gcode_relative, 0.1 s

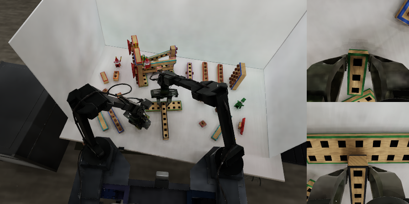R 328 1 54, -23 -3 -97, 11 -99 0, 31. L 191 135 44, -1 -2 -100, 49 87 -2, 32. Camera -197 31 996, 50 3 -87, 7 -100 1

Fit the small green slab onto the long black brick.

T1 G91 G1 X0.0 Y0.0 Z0.0 A0.0 B0.0 C0.0 S0.0
T2 G91 G1 X-0.8 Y0.4 Z-2.2 A0.0 B0.0 C0.0 S0.0
